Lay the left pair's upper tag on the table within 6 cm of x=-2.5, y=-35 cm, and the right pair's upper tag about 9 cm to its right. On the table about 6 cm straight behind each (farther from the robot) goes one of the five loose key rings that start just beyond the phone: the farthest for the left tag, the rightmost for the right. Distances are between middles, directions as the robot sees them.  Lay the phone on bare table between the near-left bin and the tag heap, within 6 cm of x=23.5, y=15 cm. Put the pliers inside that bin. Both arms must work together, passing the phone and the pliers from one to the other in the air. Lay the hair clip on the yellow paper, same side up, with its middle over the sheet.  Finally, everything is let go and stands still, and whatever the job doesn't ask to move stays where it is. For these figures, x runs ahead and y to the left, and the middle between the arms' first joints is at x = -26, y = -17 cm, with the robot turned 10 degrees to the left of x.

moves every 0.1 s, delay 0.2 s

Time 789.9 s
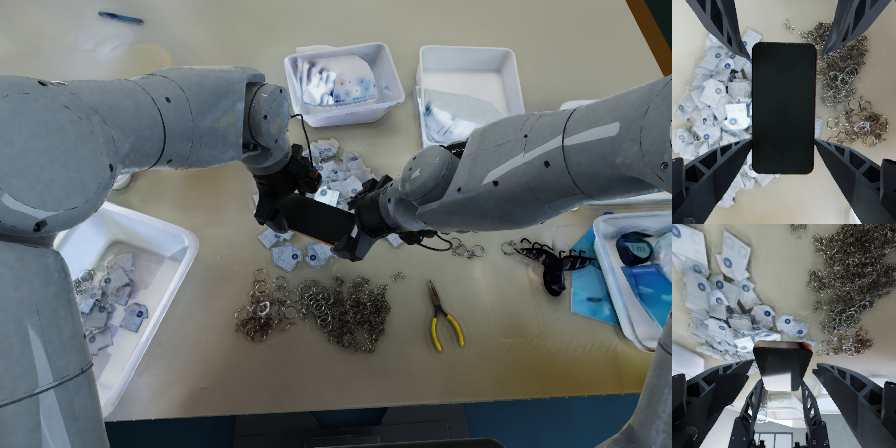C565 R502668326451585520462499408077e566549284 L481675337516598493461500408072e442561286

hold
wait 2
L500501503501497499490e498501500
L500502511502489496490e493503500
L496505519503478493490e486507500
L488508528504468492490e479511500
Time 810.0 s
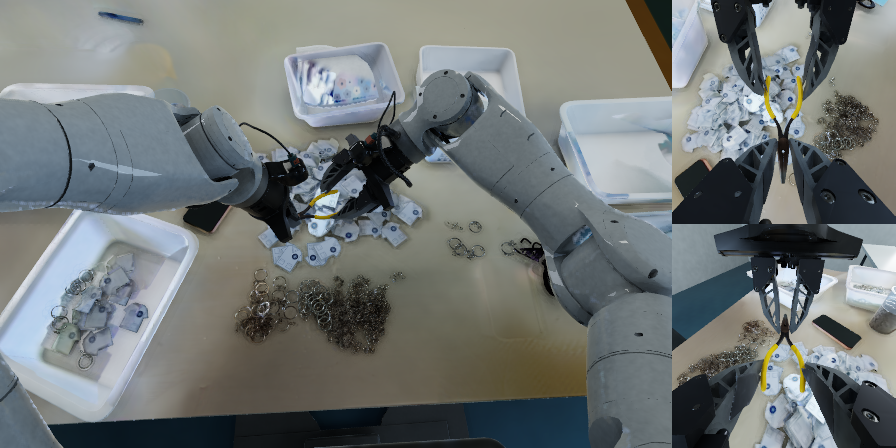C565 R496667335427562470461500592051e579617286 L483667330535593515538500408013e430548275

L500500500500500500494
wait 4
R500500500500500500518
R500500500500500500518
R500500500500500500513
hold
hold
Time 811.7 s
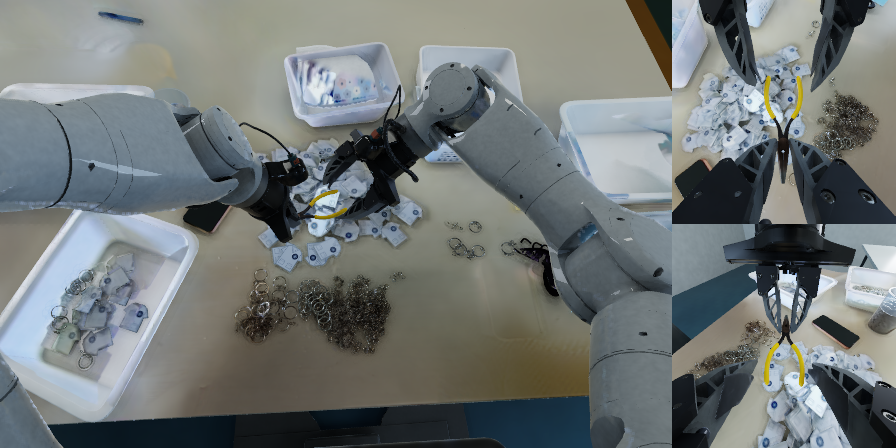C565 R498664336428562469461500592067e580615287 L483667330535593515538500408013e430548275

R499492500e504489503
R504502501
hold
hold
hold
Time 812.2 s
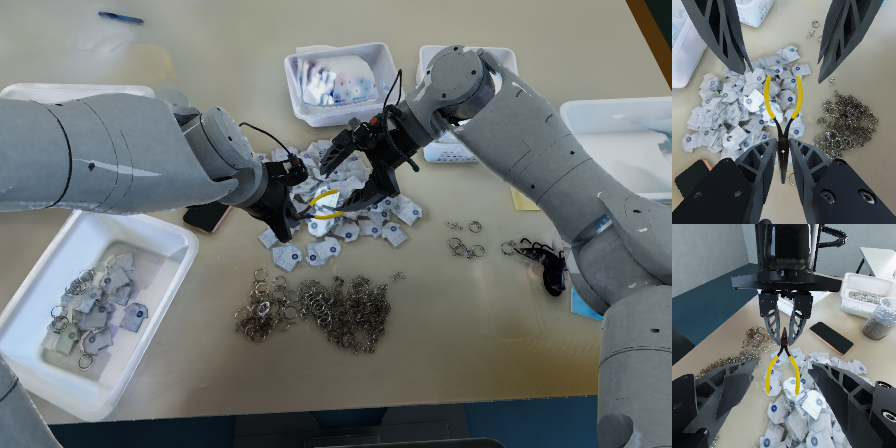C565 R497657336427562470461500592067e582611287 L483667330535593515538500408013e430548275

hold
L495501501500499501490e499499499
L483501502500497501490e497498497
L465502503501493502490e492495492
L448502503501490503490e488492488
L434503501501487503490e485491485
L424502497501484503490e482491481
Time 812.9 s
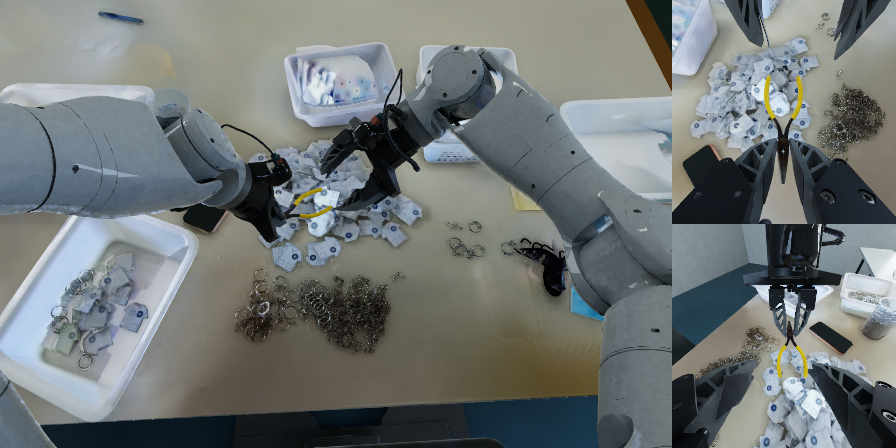C565 R497657336427562470461500592067e582611287 L474667331532593517544502410013e428546273

L417502490501482503490e479490478
L415502483501481502490e479491475
L416503475500479501490e478492474
L420503467500478500490e478493472
L427504461501479500490e479495471
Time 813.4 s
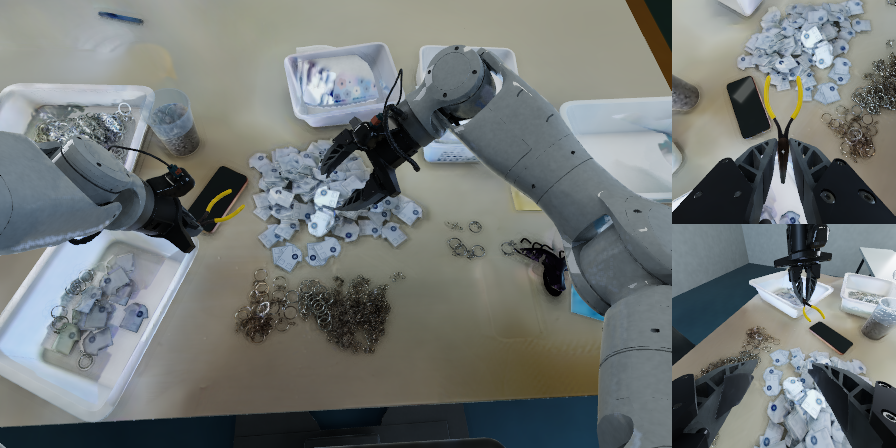C565 R497657336427562470461500592067e582611287 L435669326522594527568505426013e419542263

L436506458500480499490e480497472
L446507456500481497490e482499474
L457508457500482497490e484500476
L467508459500484497490e487501478
L477507466500487497490e489501482
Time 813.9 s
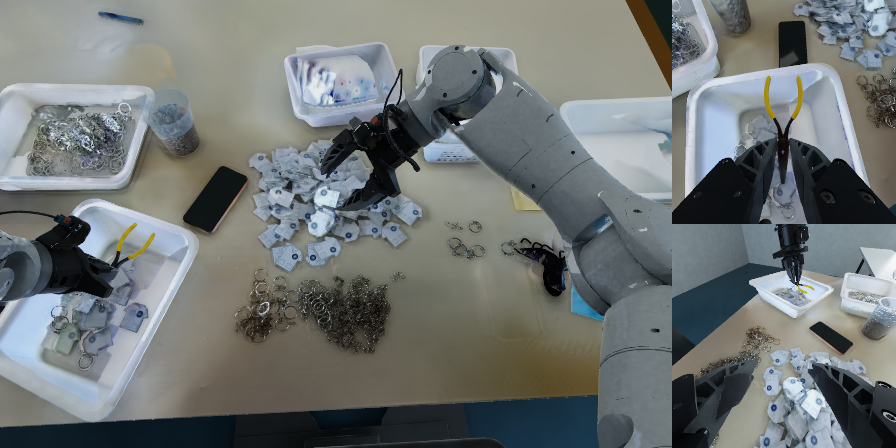C565 R497657336427562470461500592067e582611287 L401672304513593534590503457013e409540249

L484506475500490498490e492501487
L491503485500494499490e495501492
L496501494e498500497
hold
hold
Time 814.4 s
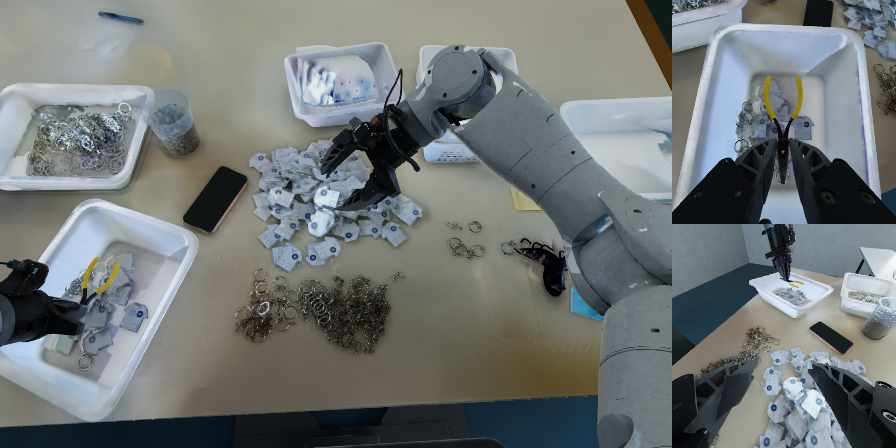C565 R497657336427562470461500592067e582611287 L394674293511593536595500470013e405541243

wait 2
L501513502500501499490e493511505
L502542503e478534515
L501564500e469553518
L500556496499499500490e475547512
L499527497e489523505
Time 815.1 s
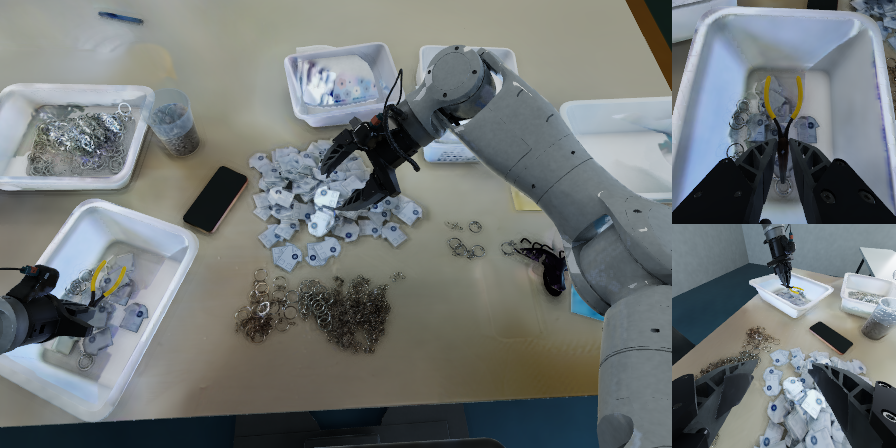C565 R497657336427562470461500592067e582611287 L394685294512593536595500469013e400548246

L500506501
hold
hold
hold
hold
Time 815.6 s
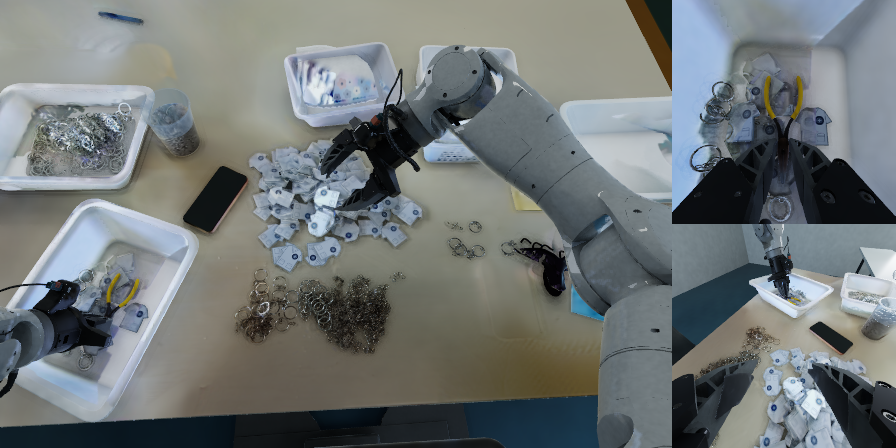C565 R497657336427562470461500592067e582611287 L395695293511593536595500470013e395558248

hold
L499500500500500500521
L499500500500500500521
L500500499500500500517
hold
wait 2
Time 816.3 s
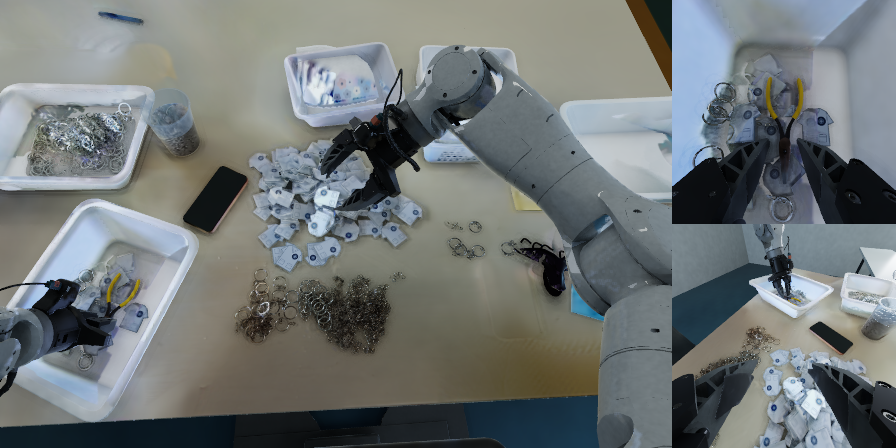C565 R497657336427562470461500592067e582611287 L394695294511593536595500470033e396557248

hold
L500486501
L500473502
L500460509
L502454513
L502452518
L502456517
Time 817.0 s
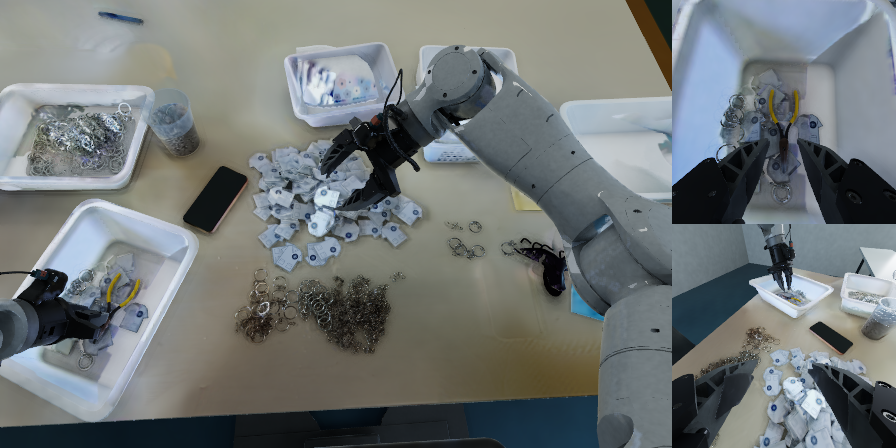C565 R497657336427562470461500592067e582611287 L395684295511593535595500470033e400549247

L500475511
L500492504
hold
hold
R496504497500499498500e497500501
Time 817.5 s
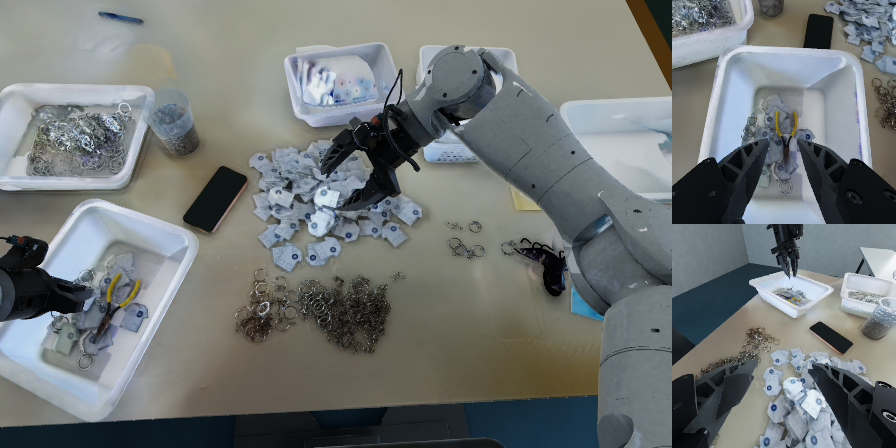C565 R497657336427562470461500592067e581611288 L395670300511593536595500470033e407540244

R486515491502495494500e489498505
R471528482505489488500e477496511
R462539474509484482500e466493514
R460545470513481479500e459490515
R465547470516478477500e454487514
R473545474520476476500e451485512
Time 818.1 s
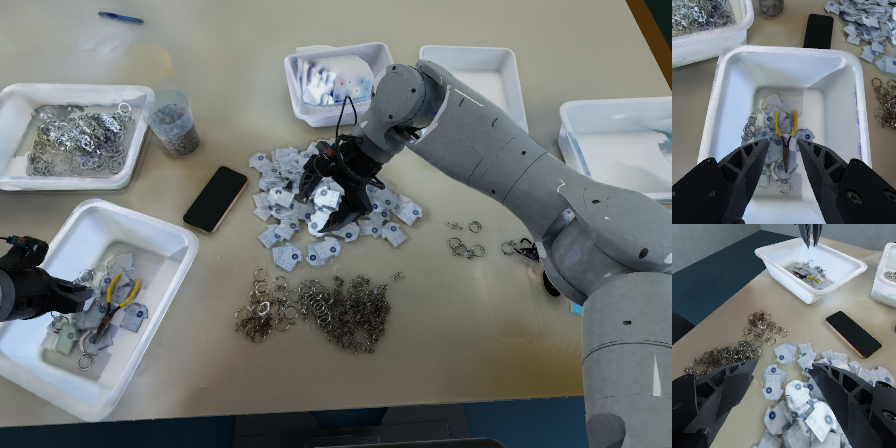C565 R487670329446578467448500585067e572609291 L395670300511593536595500470033e407540244

R479540482522476477500e452483508
R486533490522477480500e455484505
R492525497521479484500e462485502
R495516501516483488500e471488500
R497508501510490492500e481493499
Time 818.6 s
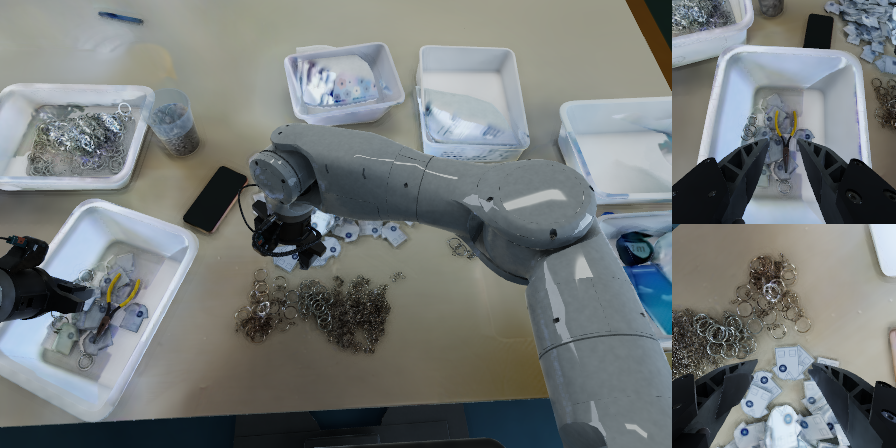C565 R477691321490599488419499559067e551602296 L395670300511593536595500470033e407539244

R498503501505496497500e491497499
hold
hold
hold
hold
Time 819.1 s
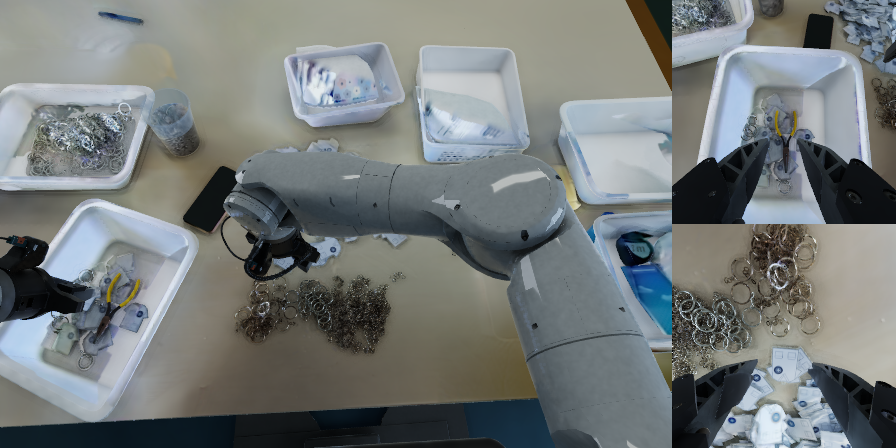C565 R476694321500600500412500548067e544599295 L395670300511593536595500470033e407540244

R499502500500500500481
R499504499500501500481
R499505499500501500488
R499506498
R499506498499501500500
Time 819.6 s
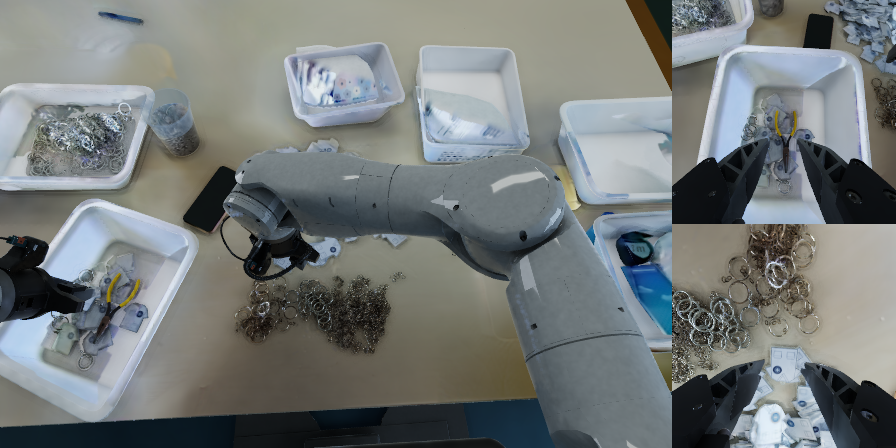C565 R476694322500600501413500549049e544599295 L395670300511593536595500470033e407540244

R499506498
R499506498500502500500
R499506498
R499505498
R499505498
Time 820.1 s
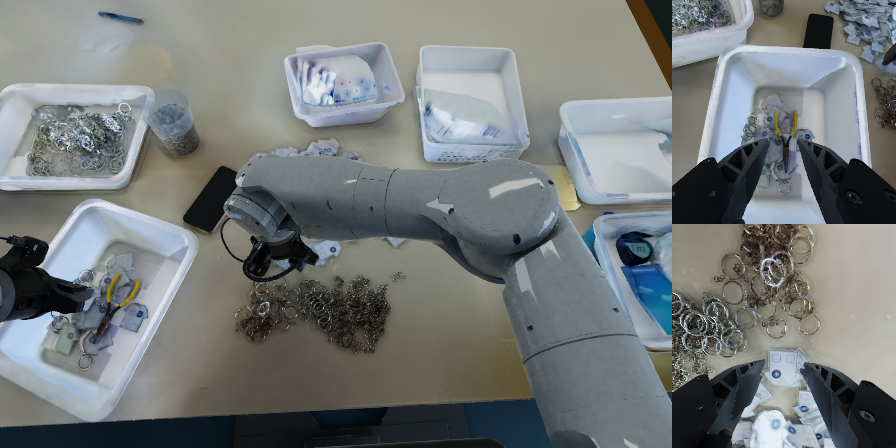C565 R476697322500600501414500551049e543601295 L395670300511593536595500470033e407540244

R499504499
R500504498
R500504498
R500504498
R500504499
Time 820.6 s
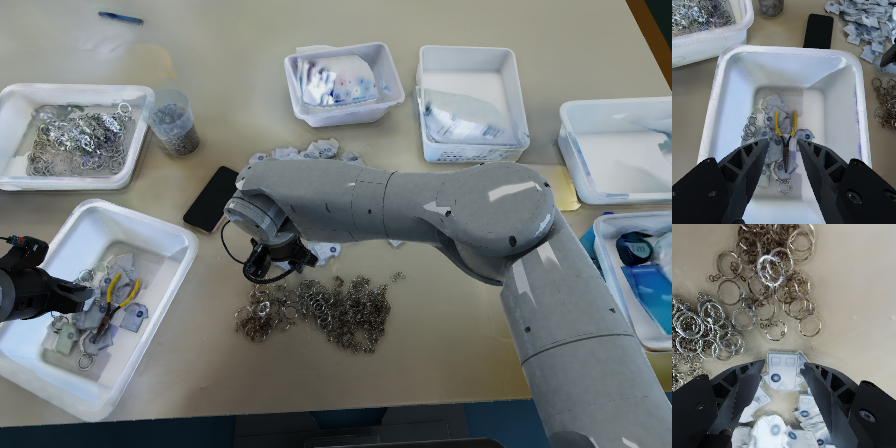C565 R476698321500600501414500551049e542602295 L395670300511593536595500470033e407540244

R500504499
R500504499
R500500500
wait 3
R500501500500500500478
R500501500500500500478
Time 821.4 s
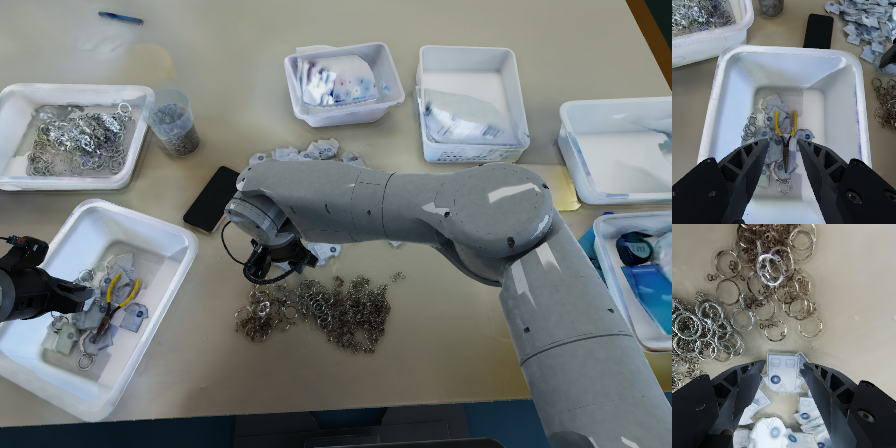C565 R475698321500600501414500551048e542602295 L395670300511593536595500470033e407540244

R501501499500500500486
R501501499500500500491
R501501499500500500491
R500501499500500500491
R505486496
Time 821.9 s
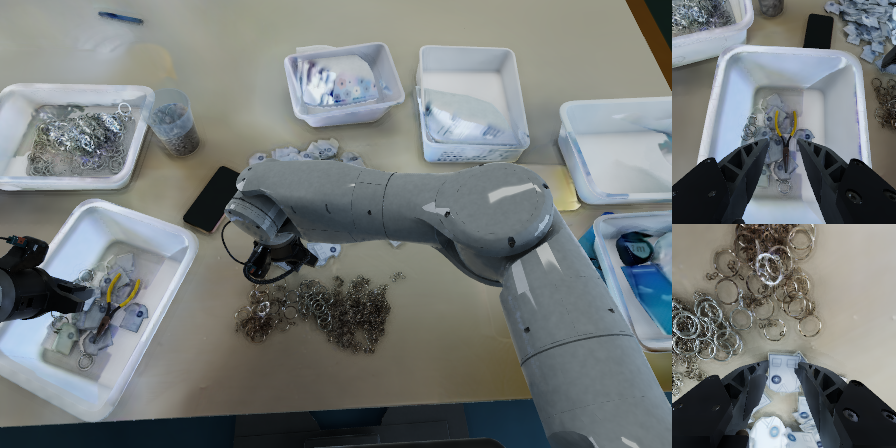C565 R475698322500600501414499551035e543601295 L395670300511593536595500470033e407540244

R509472492
R515460491
R519457487
R513472492
R502488500
R498497502
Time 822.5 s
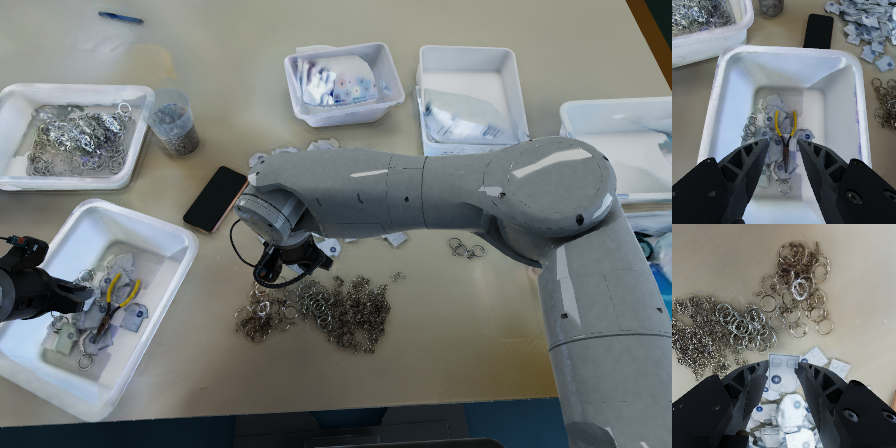C565 R483685316500600500414500551035e552594297 L395670300511593536595500470033e407540244

R498498502
R498498502
R498498502
R498498501
R499498501
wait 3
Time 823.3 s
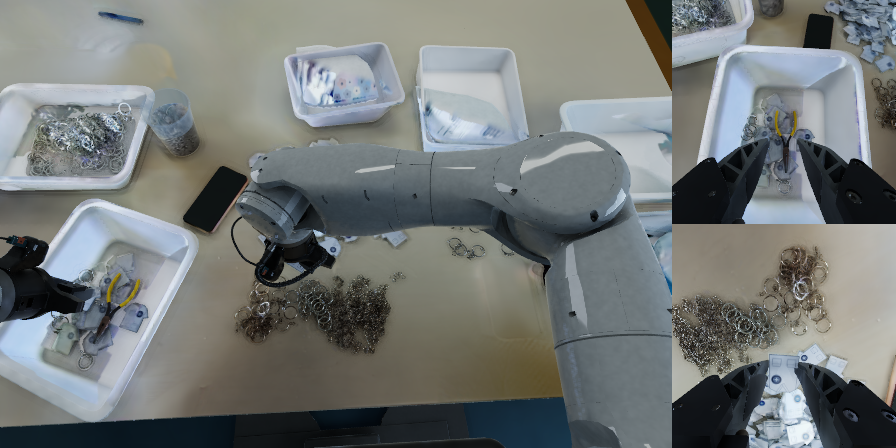C565 R483684316500600501414499551035e555592297 L395670300511593536595500470033e407540244

hold
R506502501500501499490e503498500
R524506505502503498490e514492500
R551513508504506497490e531485499
R577517506504510496490e546478495
R595519498503514495490e555473489
R605518486502517495490e561471481
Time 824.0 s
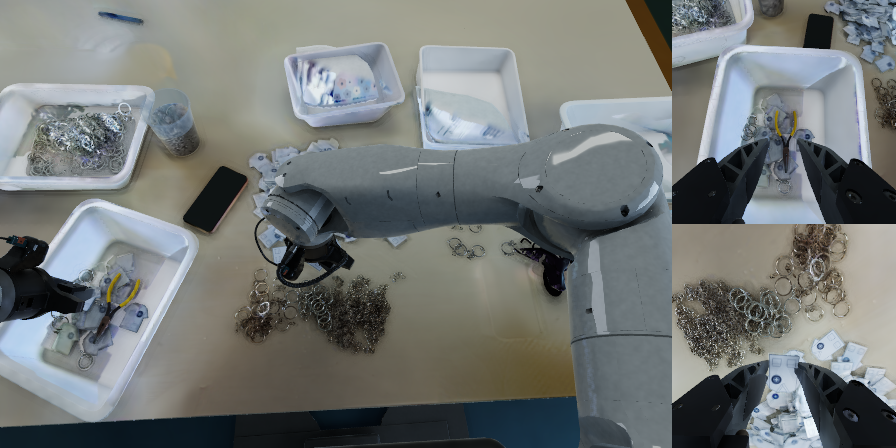C565 R495687318501600504417498556035e563588296 L395670300511593536595500470033e407540244

R606515469501520497490e564472473
R597511452499521499490e564475465
R580508439497522501490e559481460
R557504435496521504490e550487459
R536501438496518505490e541492462
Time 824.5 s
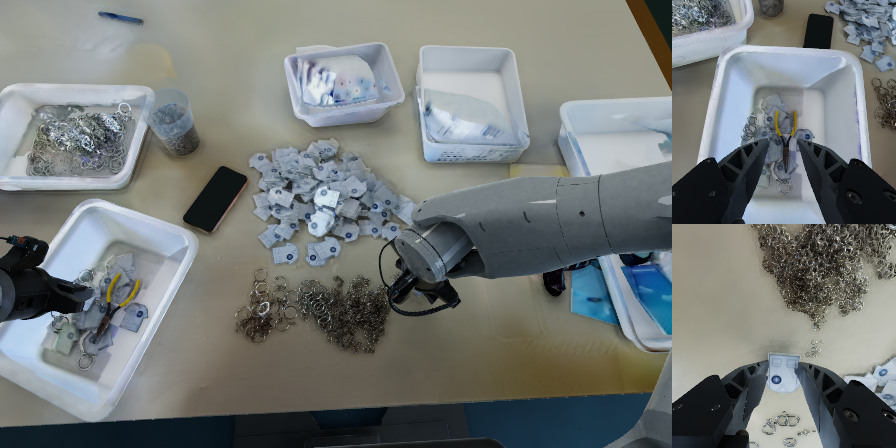C565 R542695305506600506440499580035e591576285 L395670300511593536595500470033e407540244

R520498450497514504490e529497470
R508498467498509503490e517499481
R503499486499504501490e507500492
R502500496
hold
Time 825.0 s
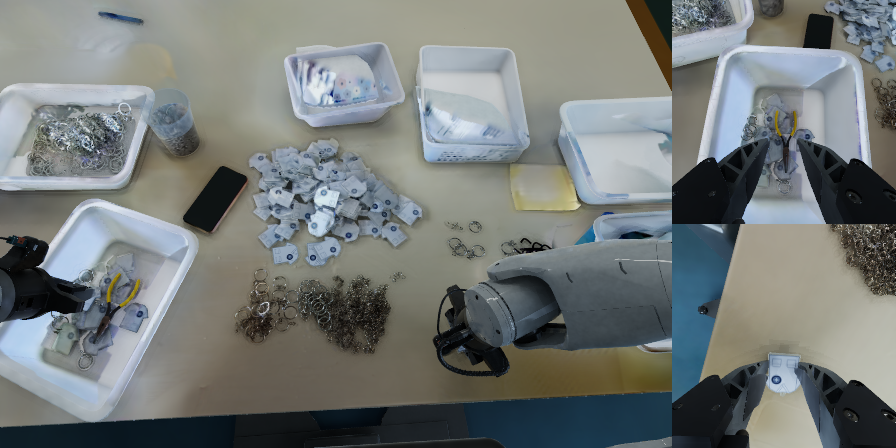C565 R555695282500600500461500592035e608573271 L395670300511593536595500470033e407540244

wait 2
R501506499
R501512500
R500511500
R499508499
R499504499500499500514
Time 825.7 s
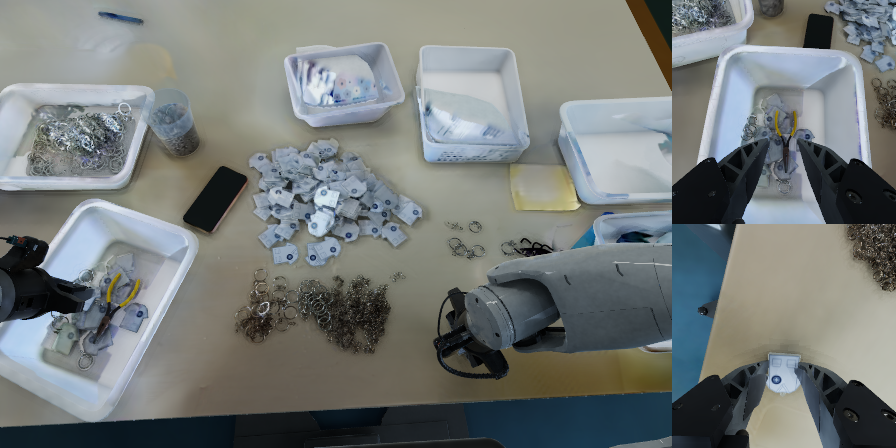C565 R556697282500600500462500592035e608574271 L395670300511593536595500470033e407540244

R500502499500500500513
R500500500500500500509
hold
hold
hold
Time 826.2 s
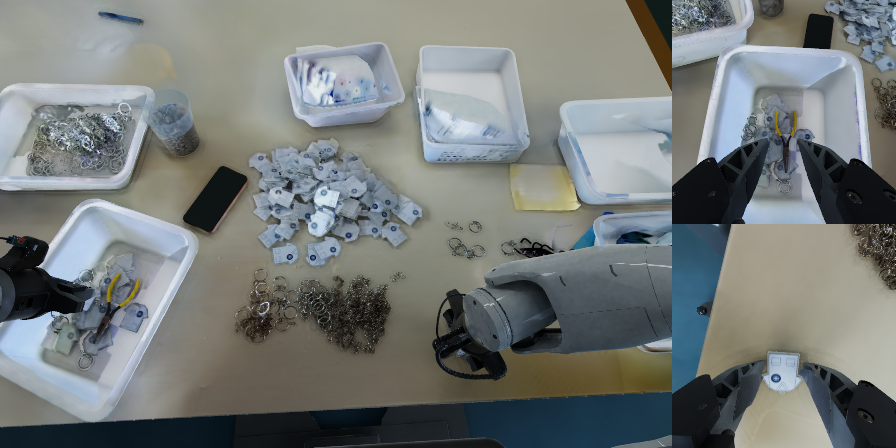C565 R556698282500600501462500592047e607575272 L395670300511593536595500470033e407540244

R496489502
R493477505
R485468514
R480466519
R486479515
R495492508
hold
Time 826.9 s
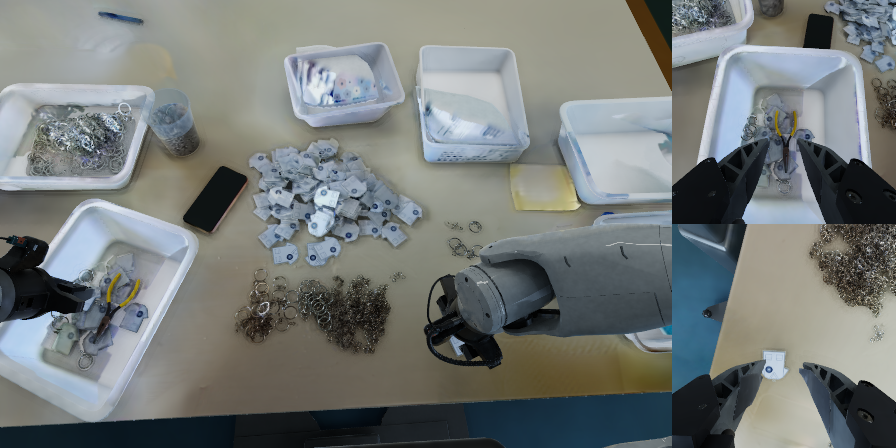C565 R551687285500600499462501593047e606569272 L395670300511593536595500470033e407540244

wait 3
R500501502e497499503
R502504508499501498500e491498508
R505507518497503496500e483497516
R503510527497504495500e474496523
R498511536498504495500e465497528
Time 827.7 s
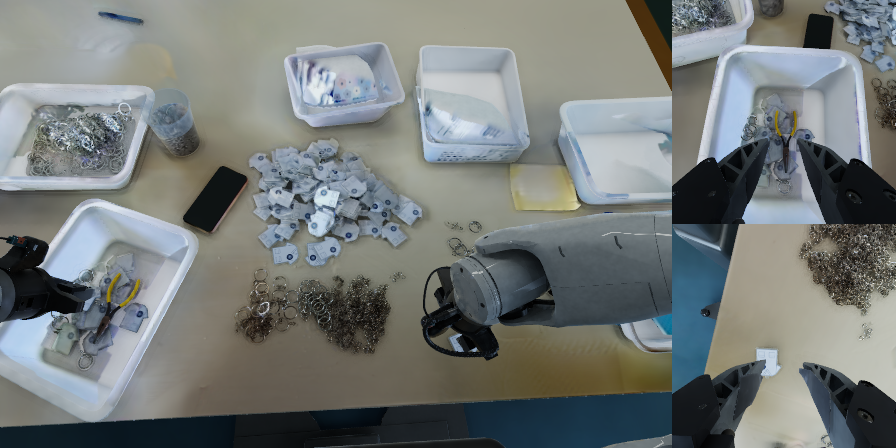C565 R551687288502600499463502593047e602568274 L395670300511593536595500470033e407540244

R489511542499504495500e457499531
R478510547499505496500e450501531
R463510549500505499500e445505529
R449509549502504502500e442508525
R436507544502503505500e440510520
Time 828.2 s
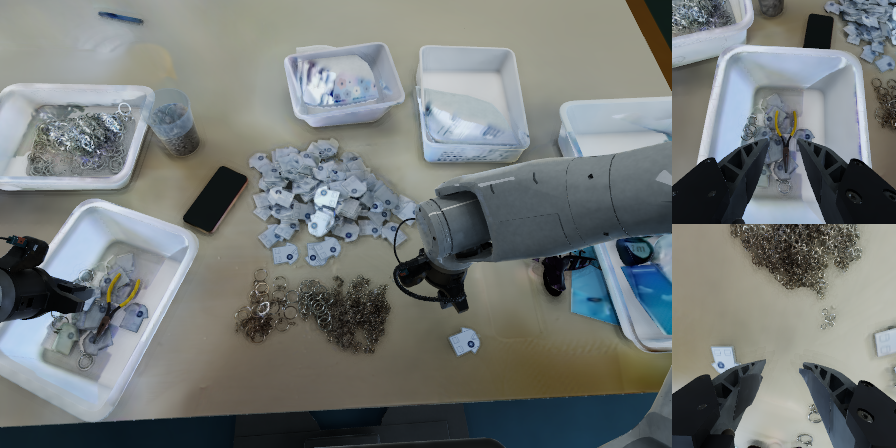C565 R545692307508599494472508596047e583567287 L395670300511593536595500470033e407540244

R425505538502502507500e441513515
R421503530502501508500e445514510
R422502521502501509500e451514505
R431500513501500509500e459512502
R445499507501500507500e469510500
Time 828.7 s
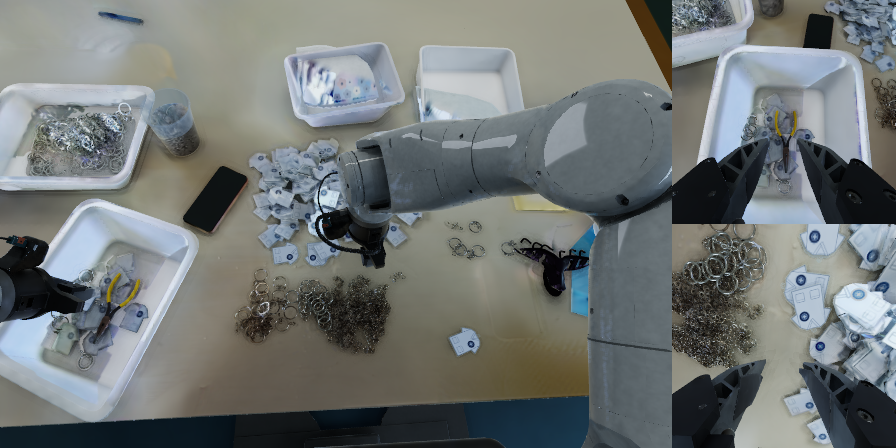C565 R510694326497600496478503597047e556572295 L395670300511593536595500470033e407540244

R466500503500500505500e482507499
R486501501e493504500
R498501500
hold
hold
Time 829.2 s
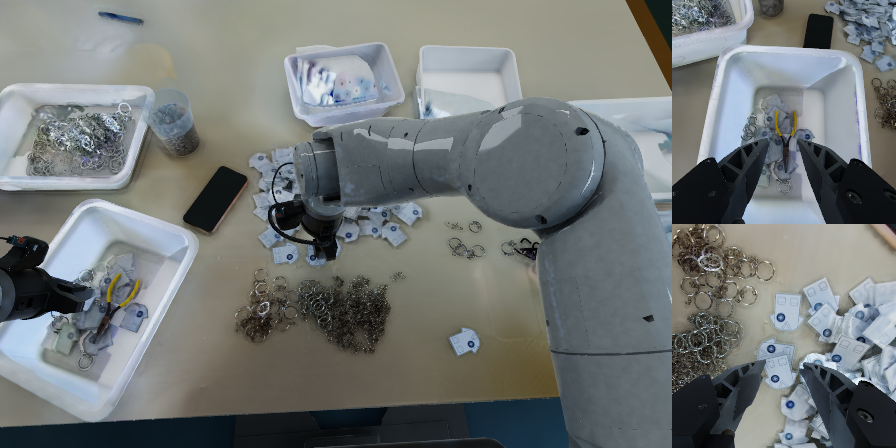C565 R491693328488599497478500597047e544575295 L395670300511593536595500470033e407540244

hold
R500503499500497500496
R500504498500494500500
R501504497500492499500
R501504497500491499500
R500505497500491500500
R500503498500495500500
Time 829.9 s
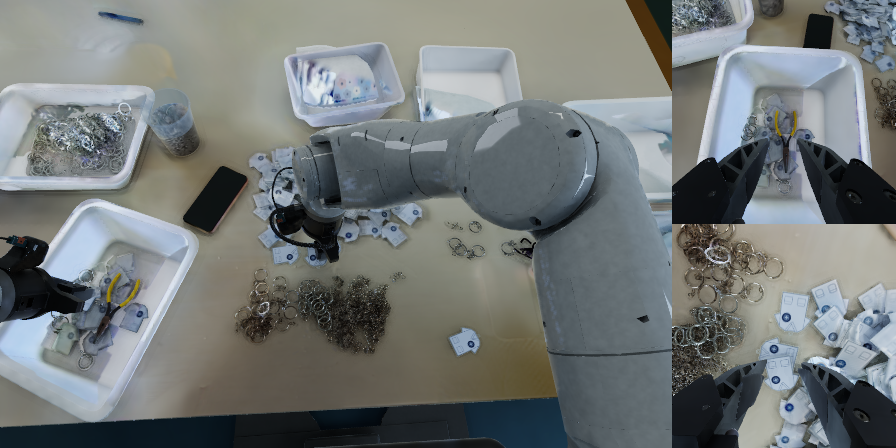C565 R491694327488599496469500595044e543575295 L395670300511593536595500470033e407540244

R501503498500495500500
R501504498500492500500
R501505497500491500500
R500503498500495499500
R500503498500496499500
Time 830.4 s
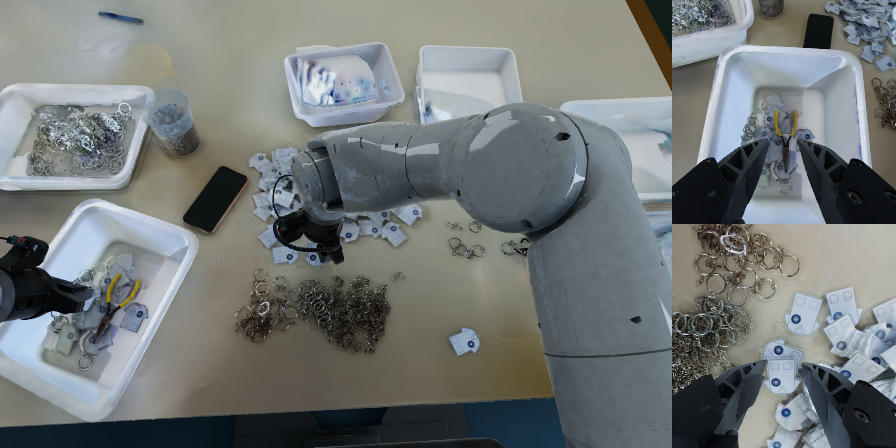C565 R491696326489599495457500590044e542576295 L395670300511593536595500470033e407540244

R500503499500494500500
R501504499500496500500
R501503500
R500503500
R500503500
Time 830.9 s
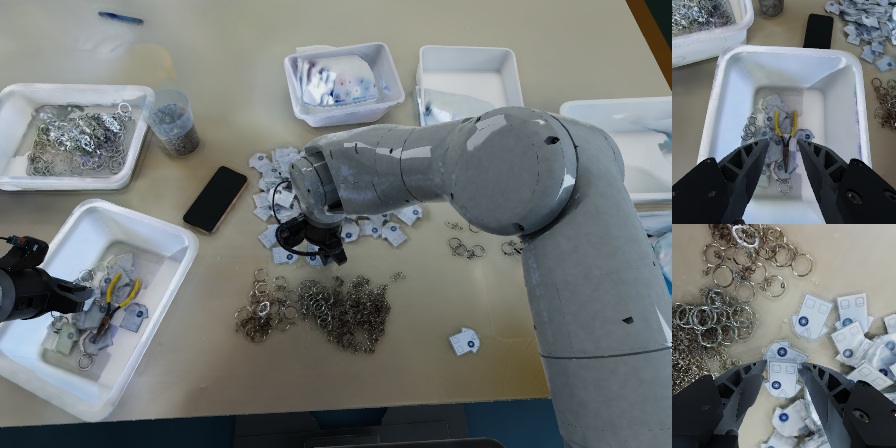C565 R491697326490599494450500587044e541577295 L395670300511593536595500470033e407540244

R500504500
R500504500
R500503501
R500503501
R501504500
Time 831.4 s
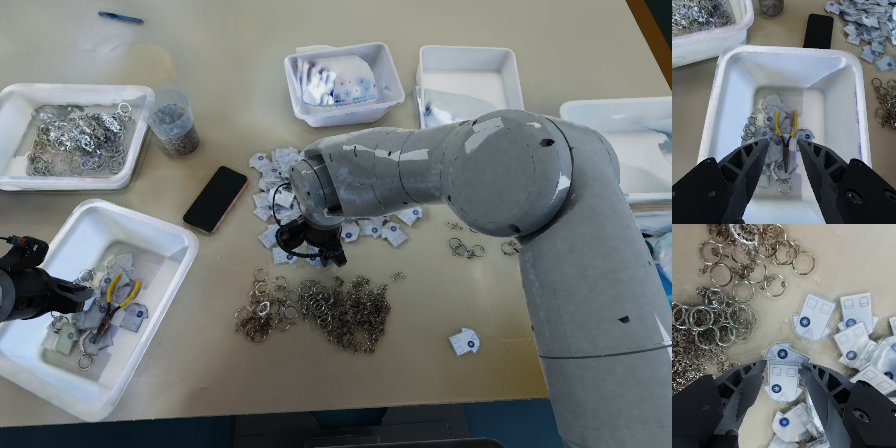C565 R491698326490599494450500587044e540577295 L395670300511593536595500470033e407540244

R500500500
hold
R500499500
hold
R500500500500500500482
R500500500500500500482
R500500500500500500489
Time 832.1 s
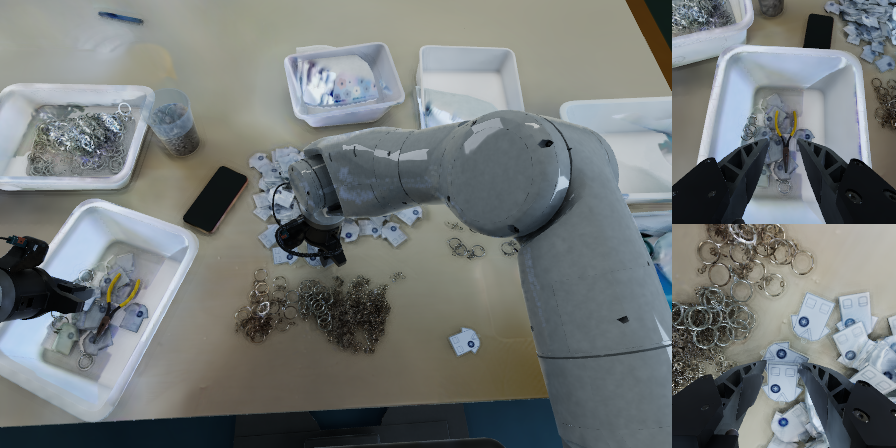C565 R491698326490599494450500587040e541577295 L395670300511593536595500470033e407540244

R500500500500500500490
R500500500500500500490
R500500500500500500490
R504485497
R509471493
R516460490
R521459486
R514474492
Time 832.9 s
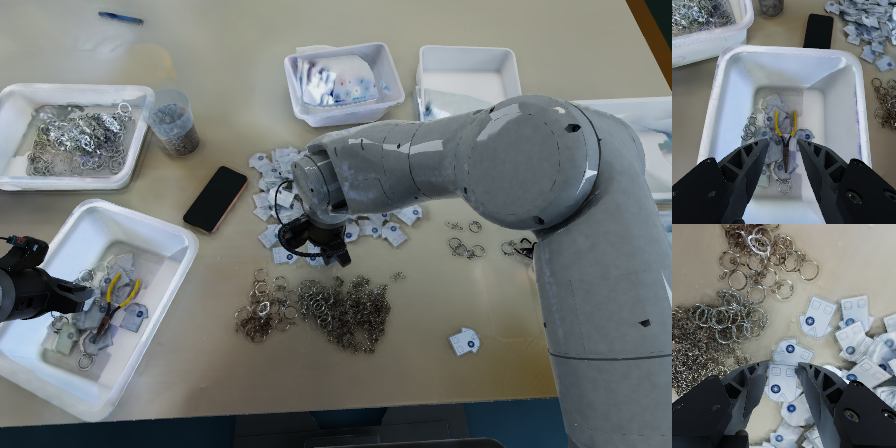C565 R494692323490599493450501586036e543572294 L395670300511593536595500470033e407540244

R504489499
R499498501
R499498501
R499498501
R499499501
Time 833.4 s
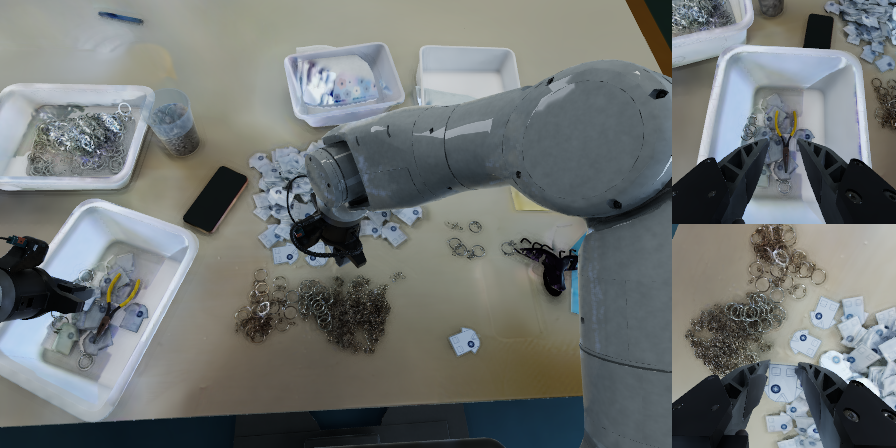C565 R499684320490599493450501586036e549562292 L395670300511593536595500470033e407540244

hold
hold
R504501500500502500490e502499500
R516505498499505501490e507497499
R535510494497510501490e514494498
R554514490496517501490e521491496
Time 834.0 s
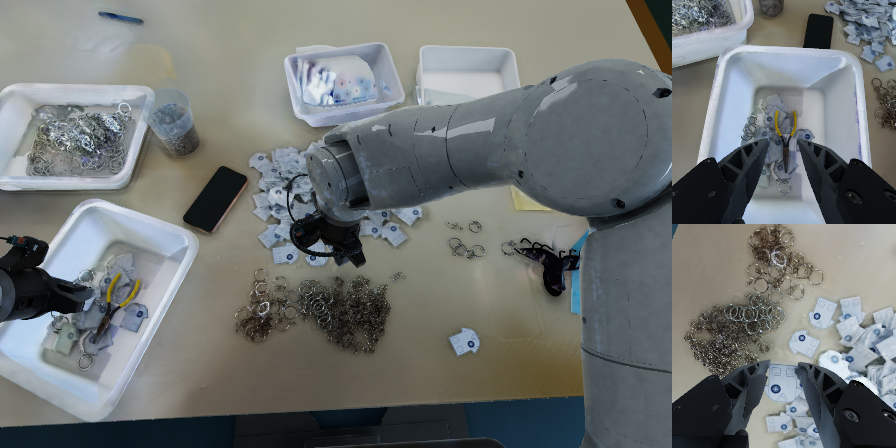C565 R499684320489599494452500588036e550562292 L395670300511593536595500470033e407540244

R566516486496523501490e527488494
R576516480497529501490e531487492
R581514474497534501490e534487490
R584511468497538500490e536487487
R582509464499541499490e536488485
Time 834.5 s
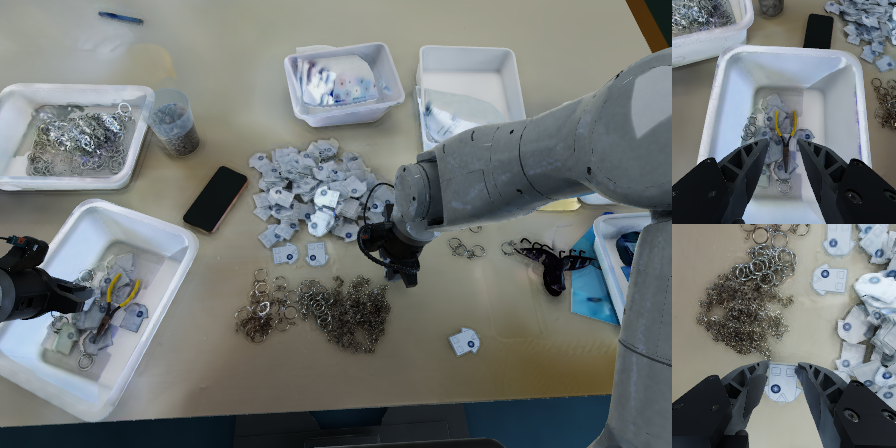C565 R527691314481598494489504599036e562557289 L395670300511593536595500470033e407540244

R578506459500542497490e534489484
R572504454499541496490e532491483
R561502453499537496490e528493484
R549500456499532495490e523495486
R536499463499524495490e517496489
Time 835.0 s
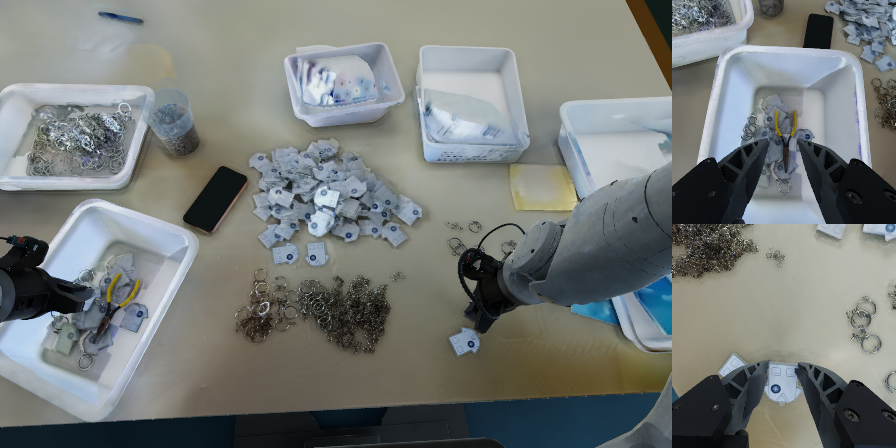C565 R565694296485599507558503582036e578552283 L395670300511593536595500470033e407540244

R520499477499514497490e510498493
R508499490499506499490e504499497
R502499498
hold
hold
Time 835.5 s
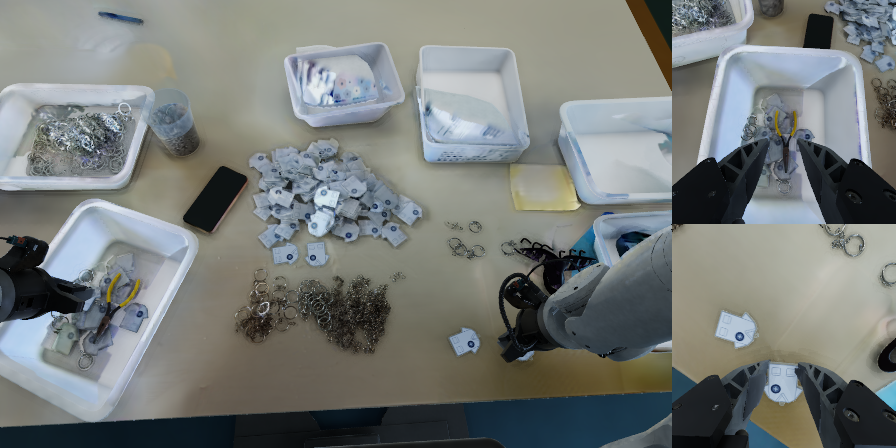C565 R577694284493599509579500561036e585551279 L395670300511593536595500470033e407540244

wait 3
R500506500
R500512500
R500511499
R499508499
R499504500500499500514
R499502500500499500508
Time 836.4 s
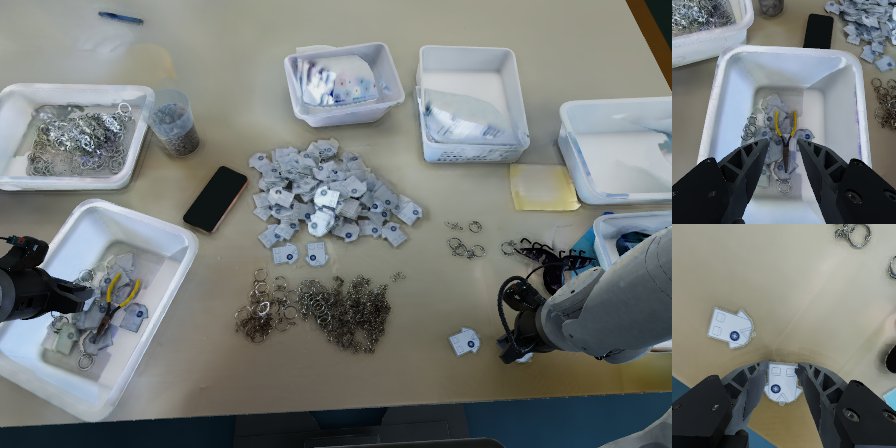C565 R578697283493599509579500561036e585553280 L395670300511593536595500470033e407540244

hold
hold
hold
hold
R503488504
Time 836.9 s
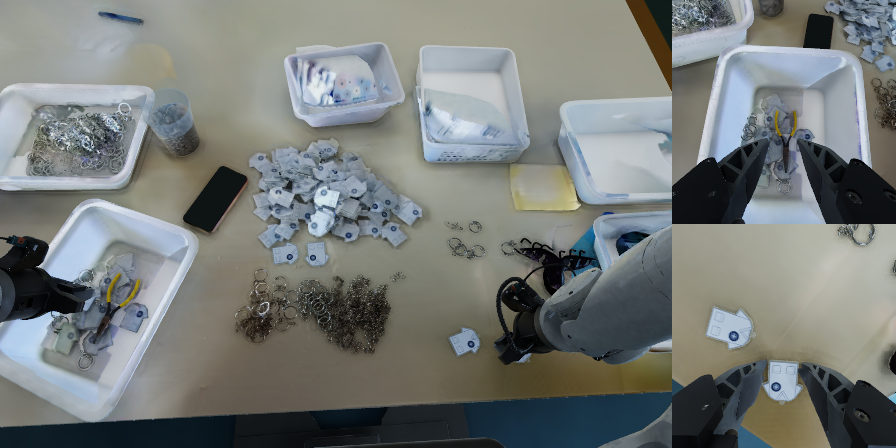C565 R577698283493599509579500561044e585552279 L395670300511593536595500470033e407540244

R505477507
R512468515501501500505
R516466521501501500505
R513478517
R506491509
R502499499
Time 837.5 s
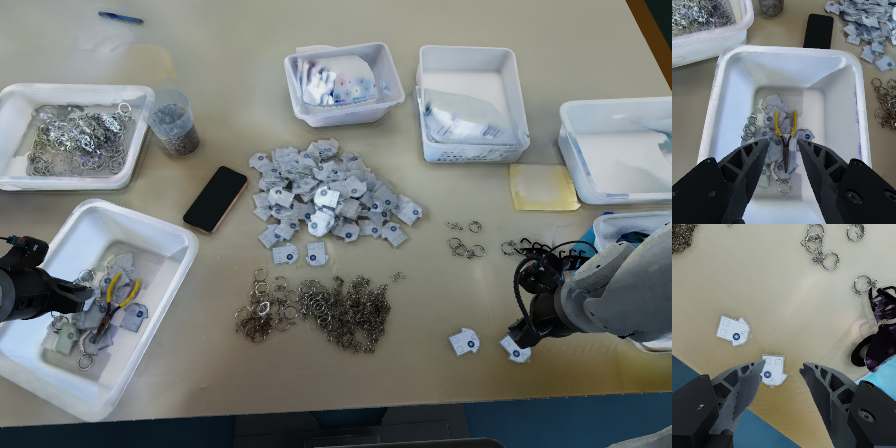C565 R582686289492599510579500561048e583544274 L395670300511593536595500470033e407540244

R501499499
hold
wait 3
R505501504500500497500e495501503
R518503515502500489500e483503512
R530504530505499479500e468507522
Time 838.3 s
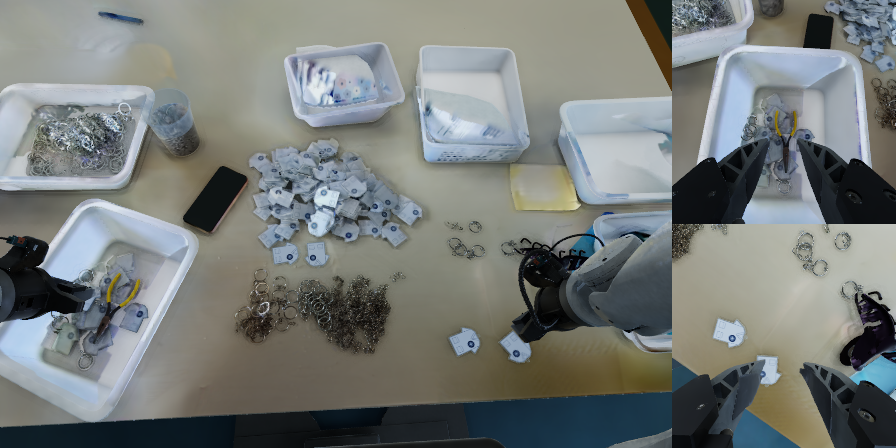C565 R582685290493599510579500561048e581543274 L395670300511593536595500470033e407540244

R533503540506497472500e454514529
R525502545507495469500e444521532
R511502545508493470500e439528530
R495503538507491473500e440532524
R483506528505490478500e446533517
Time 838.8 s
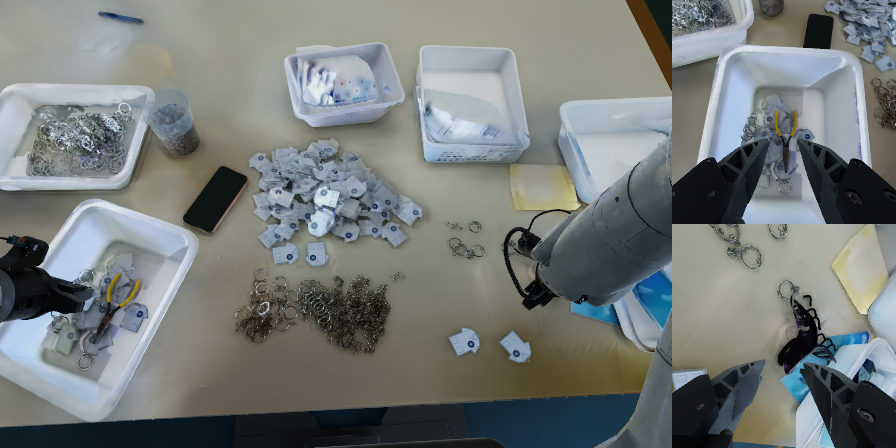C565 R597685308535591522569459559048e563548284 L395670300511593536595500470033e407540244

R478508518503491484500e457529510
R482507509502494490500e473519505
R491504503501497496500e489509502
R497503500
hold
